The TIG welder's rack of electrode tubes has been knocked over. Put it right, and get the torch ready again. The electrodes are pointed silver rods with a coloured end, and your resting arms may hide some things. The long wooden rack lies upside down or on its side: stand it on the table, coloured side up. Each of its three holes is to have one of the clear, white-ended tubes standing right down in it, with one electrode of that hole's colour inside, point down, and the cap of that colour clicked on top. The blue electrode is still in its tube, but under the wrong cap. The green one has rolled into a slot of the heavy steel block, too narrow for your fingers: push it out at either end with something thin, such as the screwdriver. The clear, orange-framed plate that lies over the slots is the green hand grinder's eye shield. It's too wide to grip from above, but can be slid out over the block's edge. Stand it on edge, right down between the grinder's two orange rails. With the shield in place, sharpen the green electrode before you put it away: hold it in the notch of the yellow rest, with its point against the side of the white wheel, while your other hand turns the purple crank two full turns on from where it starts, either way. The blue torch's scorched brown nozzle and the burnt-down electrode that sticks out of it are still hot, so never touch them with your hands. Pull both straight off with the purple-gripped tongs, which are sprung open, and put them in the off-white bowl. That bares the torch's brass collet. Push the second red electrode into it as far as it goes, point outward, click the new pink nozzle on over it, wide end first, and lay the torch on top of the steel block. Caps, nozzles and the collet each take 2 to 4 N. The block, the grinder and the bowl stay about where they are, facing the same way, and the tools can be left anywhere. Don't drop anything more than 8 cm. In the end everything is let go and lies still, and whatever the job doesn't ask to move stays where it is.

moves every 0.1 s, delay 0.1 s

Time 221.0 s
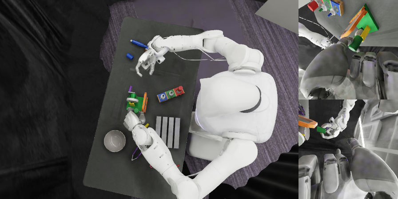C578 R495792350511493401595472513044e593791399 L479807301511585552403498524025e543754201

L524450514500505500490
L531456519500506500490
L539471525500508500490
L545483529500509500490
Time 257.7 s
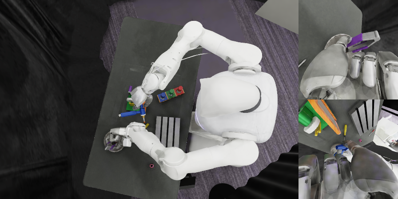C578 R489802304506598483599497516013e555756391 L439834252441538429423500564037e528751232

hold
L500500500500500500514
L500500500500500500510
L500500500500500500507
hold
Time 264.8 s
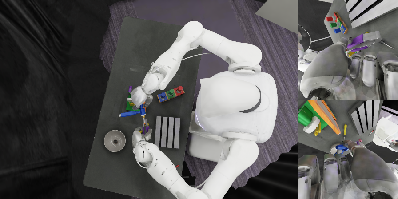C578 R489802303506598483599497516013e555756391 L493817273542579545411546502028e552746191

L501502495
L502503494
L502504492
L503505488
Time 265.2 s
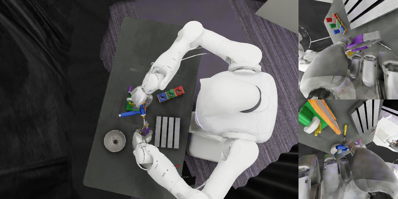C578 R489802304506598483599497516013e555756391 L493818271542579545411546502028e553747190

L503506486
L503506488
L502505490
L501503494
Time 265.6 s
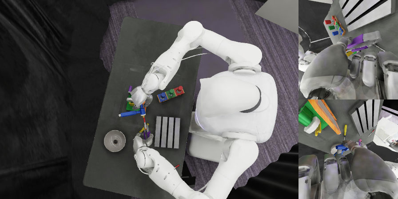C578 R489802304506598483599497515013e555756391 L495820266542579545411546502028e556747188

L501501498
hold
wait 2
L500503494
L500505489499501501490
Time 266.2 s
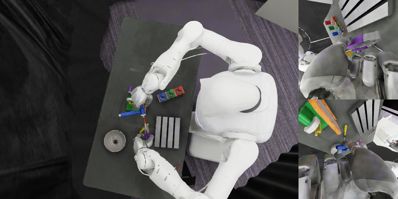C578 R489802304506598483599497515013e555756391 L495820265542579545411546502028e556747188

L491502489493503504490
L483499490489505506490
L473496492483508509490
L466496492478510512490
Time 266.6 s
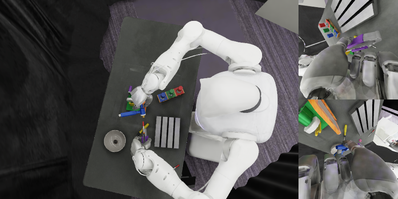C578 R489802304506598483599497515013e555756391 L490821259539587531408540502028e554746190

L463494493477512513490
L461494492475512513490
L461494492475512513490
L461494492475512513490
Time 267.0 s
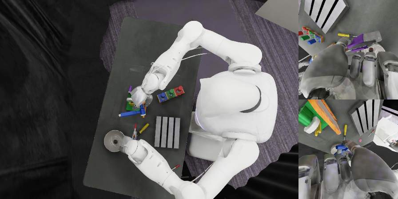C578 R489802304506598483599497515013e555756391 L473819255522597491403523507028e543741200

L461494493475512513490
L461494493476512513490
L463495493476512513490
L464495493476512512490
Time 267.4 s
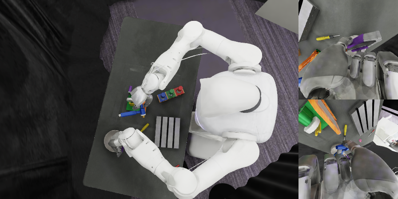C578 R489802304506598483599497515013e555756391 L455816251498588452402508519028e535738213

L469497495480510510490
L473500496483509509490
L481512497488506507490
L489523499493504504490
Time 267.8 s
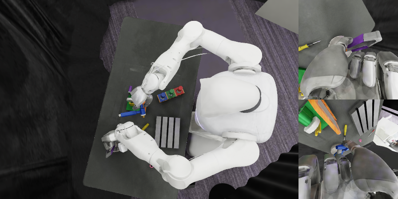C578 R489802304506598483599497515013e555756391 L442816248478569431405500531028e530738224

L495526500497502502490
L499526501
L500520501
L500514501
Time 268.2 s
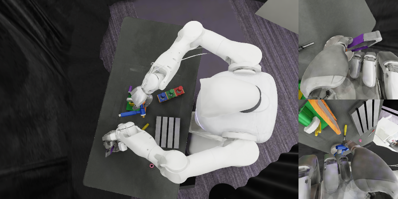C578 R489802304506598483599497515013e555756391 L440826247474565429406499533028e529745229

L500507501
hold
hold
hold
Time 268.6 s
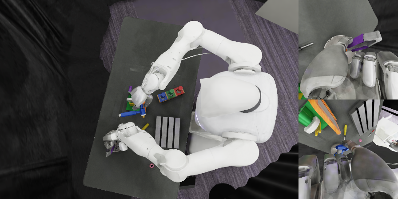C578 R489802304506598483599497515013e555756391 L441829248474565429406499533028e528747230

L499499500500500500514
L499499500500500500514
L500500500500500500511
hold
hold
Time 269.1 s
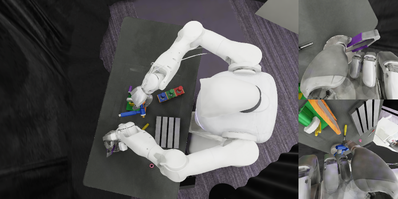C578 R489802304506598483599497515013e555756391 L440829248474565429406499533035e528747230

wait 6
L498493495
L497486491
L496475489
L497466490
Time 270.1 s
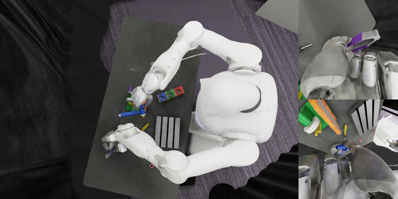C578 R489802304506598483599497515013e555756391 L440824245474565429406499533036e529744227

L501470492502500499500
L506478493504500498500
L517497491511499496500
L526513489518499494500
